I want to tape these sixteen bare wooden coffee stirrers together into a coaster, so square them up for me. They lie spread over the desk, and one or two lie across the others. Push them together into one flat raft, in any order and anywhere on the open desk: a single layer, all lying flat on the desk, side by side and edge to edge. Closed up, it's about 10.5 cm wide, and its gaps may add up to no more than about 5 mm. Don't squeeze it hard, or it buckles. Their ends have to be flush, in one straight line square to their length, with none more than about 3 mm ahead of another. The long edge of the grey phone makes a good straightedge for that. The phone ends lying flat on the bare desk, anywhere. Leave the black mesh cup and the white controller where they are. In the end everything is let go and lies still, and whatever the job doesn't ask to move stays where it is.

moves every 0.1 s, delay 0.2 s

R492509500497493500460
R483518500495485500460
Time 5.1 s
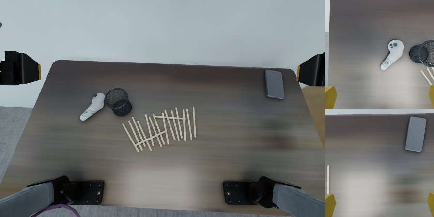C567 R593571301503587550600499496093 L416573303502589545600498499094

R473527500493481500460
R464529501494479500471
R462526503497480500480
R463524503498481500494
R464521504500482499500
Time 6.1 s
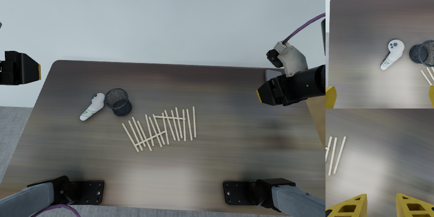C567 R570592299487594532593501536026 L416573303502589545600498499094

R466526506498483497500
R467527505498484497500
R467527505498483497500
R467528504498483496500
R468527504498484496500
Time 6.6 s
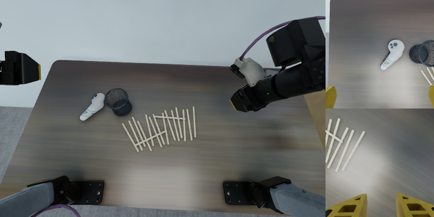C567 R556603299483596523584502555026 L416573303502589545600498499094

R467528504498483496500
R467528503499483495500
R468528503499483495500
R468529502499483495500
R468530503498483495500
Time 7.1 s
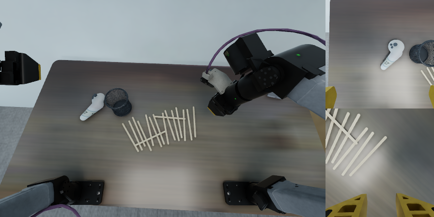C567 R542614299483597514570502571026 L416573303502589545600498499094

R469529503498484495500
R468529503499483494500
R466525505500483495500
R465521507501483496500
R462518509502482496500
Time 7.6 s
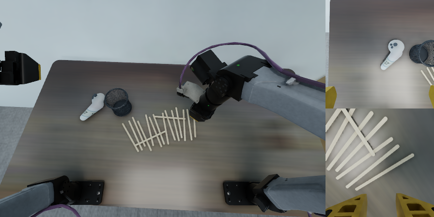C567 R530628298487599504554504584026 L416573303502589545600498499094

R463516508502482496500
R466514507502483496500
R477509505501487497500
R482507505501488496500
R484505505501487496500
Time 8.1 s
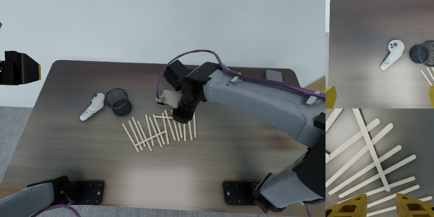C567 R517637299491600501537503593026 L416573303502589545600498499094

R483506503501487495500
R486507499500487495500
R490506498499489494500
R493504498499489494500
R495503498499488493500
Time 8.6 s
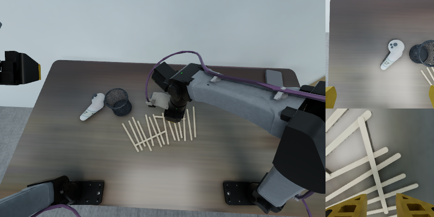C567 R511639301492600501525501597026 L416573303502589545600498499094

R496504497498487492500
R496504496498486492500
R498504496498488493500
R502502494498491494500
R504501495498494494500
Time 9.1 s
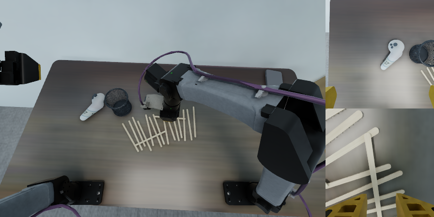C567 R507641302495600501513499599026 L416573303502589545600498499094

R504500496498496495500
R503500496498497495500
R503500496498497495500
R503500496498498496500
R503500496499498497500
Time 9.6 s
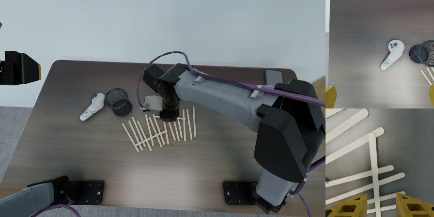C567 R507641302498600500510500600026 L416573303502589545600498499094

R502500497
hold
hold
hold
hold
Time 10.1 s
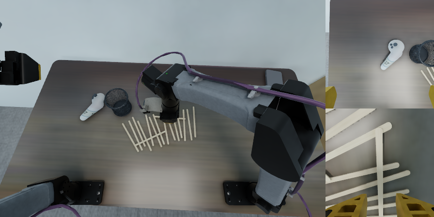C567 R508641300501600499508501600026 L416573303502589545600498499094

R498503501
R498507501
R497510501
R497511501
R497511502
R497511502
R498512501
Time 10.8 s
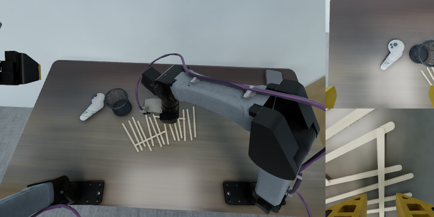C567 R508643300501600498508501600026 L416573303502589545600498499094

R499512500
R500513499
R501512499
R501510498
R501509498
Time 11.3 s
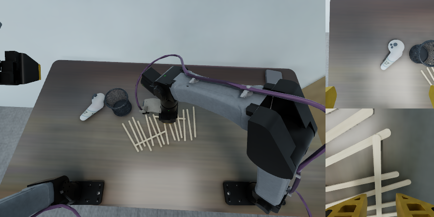C567 R507644301500600500508500600026 L416573303502589545600498499094

R502508498
R502508498
R501507498
R500504500
R501504499
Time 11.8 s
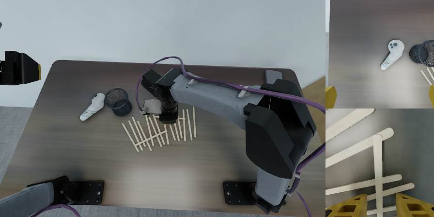C567 R508646301501600499508501600025 L416573303502589545600498499094

R501503498
R501503499
R501503499
R501503498
R501503498
R501503499
R501503499
R501503498
R501503498499501500475
R501503498499501500475
R502504498499501500491
R501503498
R502503498
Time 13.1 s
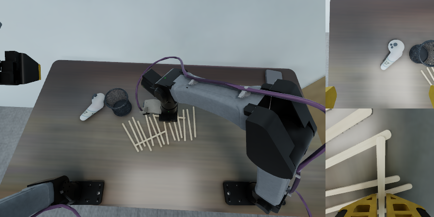C567 R507646301500600500507500600005 L416573303502589545600498499094

R502503497
R502490497
R502477497
R501471498
R501465498
R499467500500515501496
R498471501501530502496
R499475500501548502496
R498476501501561502496
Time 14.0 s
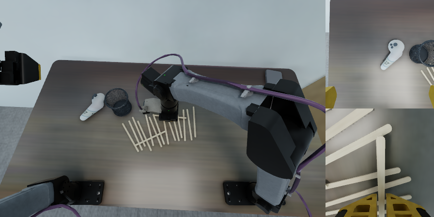C567 R508643300502600498517501599005 L416573303502589545600498499094

R503473502502555502496
R508469502502546503496
R520469503502537503496
R530469501502533503496
R538472501502531503496
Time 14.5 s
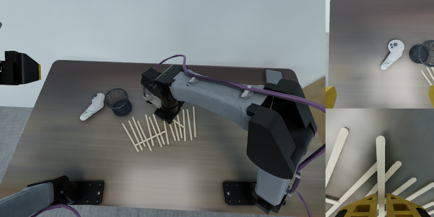C567 R510642300504600498567499575005 L416573303502589545600498499094

R538476503503530504496
R535479504504529504496
R532480505505528504496
R531481507505527505496
R532482507505527505496
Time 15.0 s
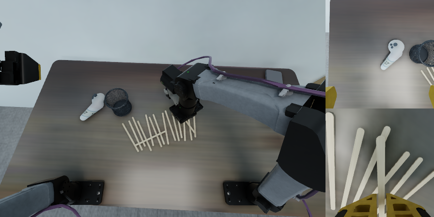C567 R526640298505600496588497547005 L416573303502589545600498499094

R529483507505527504496
R524485507505527504496
R515491507506525504496
R510496506506522504496
R506497507505519504496
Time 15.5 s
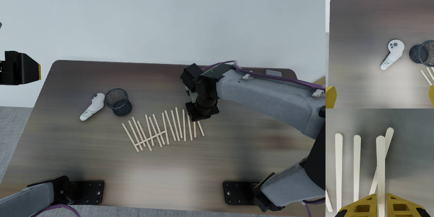C567 R539641297505600495598496518005 L416573303502589545600498499094

R502493509506515504496
R500492510506510504496
R499493509505507504496
R499494508504505504496
R499494508504504504496
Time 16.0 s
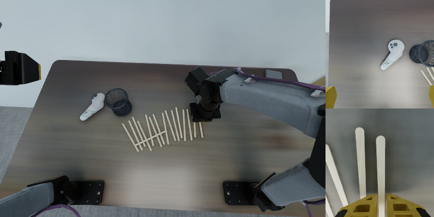C567 R541645297504600496600496504005 L416573303502589545600498499094

R499496507504503503496
R499497506503503503496
R499495506503503503496
R499494506502503503496
R500494506502503503496
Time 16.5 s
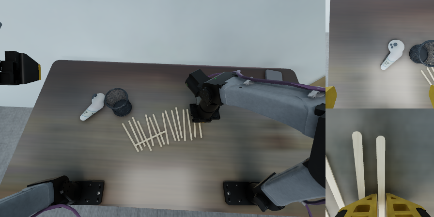C567 R541646298503600498600497503005 L416573303502589545600498499094

R500494505502503502496
R500494505502503502496
R500494506502503502496
R500494505502503502496
R500494505502502502496
R499494504
R498494502
R498494501
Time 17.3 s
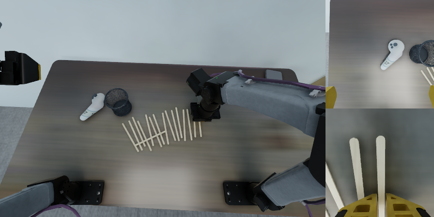C567 R541646299502600499600498499005 L416573303502589545600498499093

R498494501
R498495500
R499497500
R499498499
hold
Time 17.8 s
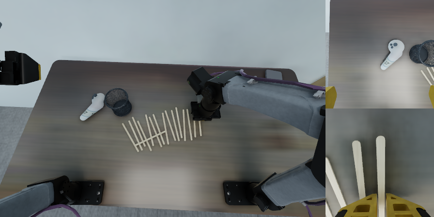C567 R541645299501600500600499499005 L416573303502589545600498499093

hold
R500499500500500500514 L508509497498506500460
R500499500500500500512 L516519495495512501460
R500499500500500500510 L525528492494515501460
L533528491495516501465
L533525490498515501474
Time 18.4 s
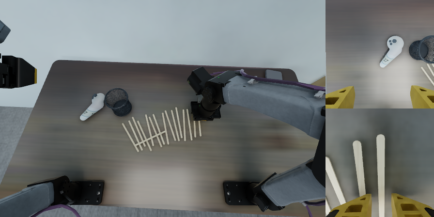C567 R541645299501600500600499499016 L419579301505592539600498492045

R500493500 L532522490500514502492
R500487500 L530522491500513502500
R499482500 L530523492500512503500
R499480501 L529525493499511503500
R501481499 L529526493499510503500
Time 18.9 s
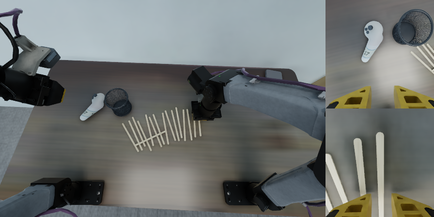C567 R540642300501600500600499499016 L434591297513595530596496471019

R502482498 L528526493499509503500
R507485500 L528526493500508503500
R512487503498501499500 L528526493500508503500
R516490505498502499500 L527525493500508503500
R525494509499502499540 L527525494499508503500
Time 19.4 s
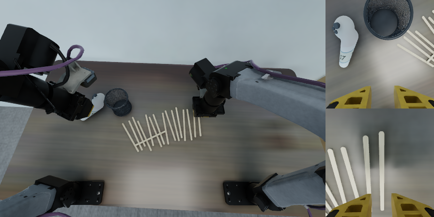C567 R541635300500600501600500498016 L447604292514597521589497454019

R530497512499501500540 L528528495498508503500
R532499514500500500540 L528531495497509504500
R535500516500499500538 L528533494497509504500
R537500518500498500529 L529532494498509504500
R539500519500498500510 L529531494498509504500
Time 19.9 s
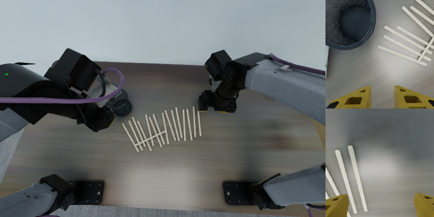C567 R553633305501600500600499492083 L460615288514598514580497440019

R540501521 L529531494498509505500
R539503520499497499500 L528532493498509505500
R539506519498497499500 L528533493498509505500
R539510518496497499500 L528531492498509505500
R540513517495497499500 L528528493498509506500
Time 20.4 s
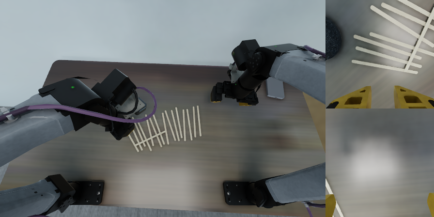C567 R569630313500600504599501488092 L473627284512599508569497428019

R540514517495497499500 L528525492498509506500
R527513511495496499500 L519515497500506504500
R527513511495496500500 L518509501501506503500
R530513512495497500500 L519506503501507503500
R537513517496498500500 L523509500500510504500
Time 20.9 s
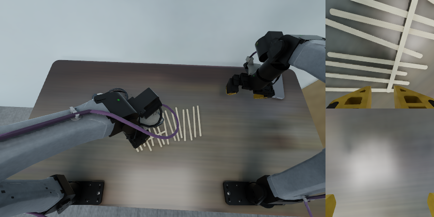C567 R584630320500600503599500486092 L481637280506600502560497420019

R543514517496499500500 L519510498499512505500
R542515516495499500500 L514508498499513506500
R540515516495498500500 L511505499500514506500
R539516516495498500500 L507503500500511505500
R539516515494498500500 L501501499500507505500
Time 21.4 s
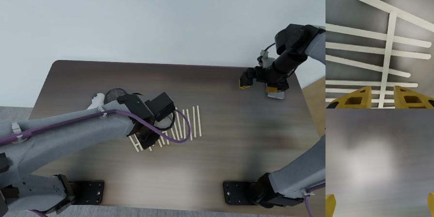C567 R600629328501600504599500483092 L490641279503600500550498413019

R540516515494498501500 L497500500500504504500
R527517508494498501500 L497499500500503504500
R526518506494498501500 L497499500500503504500
R528519507493498502500 L497499500500503504500
R536519514494499501500 L496499499500502504500
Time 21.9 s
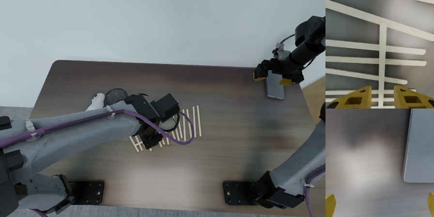C567 R615629335501600504598500480092 L491641279503600500546499411019

R528521508494499501500 L495500497499501504500
R524526501493499502500 L495501496499501503500
R518529500492499502500 L496501497
R520530505494499502500 L498500499
R517532504494499502500
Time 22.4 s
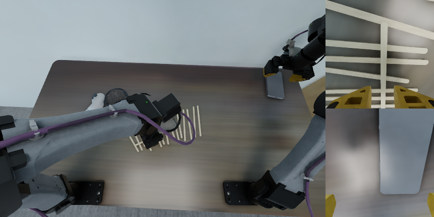C567 R626629341502600505598499479092 L490641279500600500544500410019

R515531500494499502500
R513529499494500502500
R510528500494499502500
R508528500494499502500
R507529499494499502500
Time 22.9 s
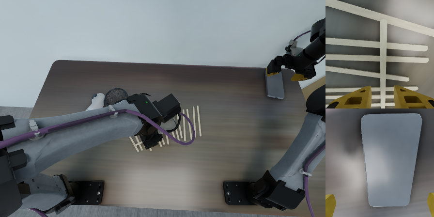C567 R632632343502600504597499477092 L490641279499600500544500410019

R506527497494499502500
R505528496494499502500
R503529496495499502500
R502529496495499501500
R502528496495499501500
